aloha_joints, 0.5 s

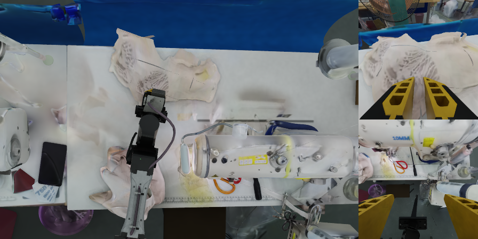R joints -14 76 97 -83 -6 -12, 274 -278 304, 48 0 -88, 0 -100 0, 94. L joints -8 164 142 -9 3 0, 721 114 34, 85 -17 -51, -19 -98 1, 15. Camera 677 148 1107, -4 -11 -99, 1 -99 11
[-0.145, 2.857, 2.481, -0.160, 0.046, 0.004, 0.15, -0.240, 1.330, 1.695, -1.447, -0.108, -0.206, 1.00]

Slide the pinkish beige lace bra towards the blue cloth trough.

[-0.147, 2.845, 2.501, -0.150, 0.057, 0.020, 0.00, -0.240, 1.330, 1.695, -1.447, -0.108, -0.206, 1.00]
